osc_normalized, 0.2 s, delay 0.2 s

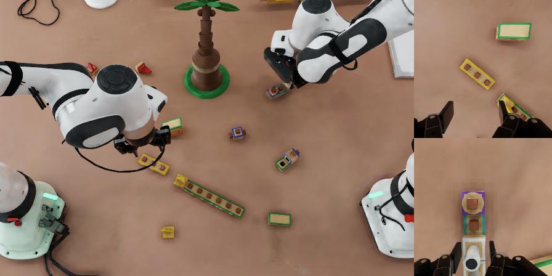R 408 -262 37, 0 1 -100, 85 52 1, 42. L 111 169 164, 0 -1 -100, 22 -97 1, 65. Camera -236 -6 1048, 40 2 -92, 0 -100 -2

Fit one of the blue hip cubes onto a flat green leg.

[-0.027, 0.032, 0.058, 0.040, 0.013, -0.171, 0.06, 0.000, 0.000, 0.000, 0.000, 0.000, 0.000, -0.44]
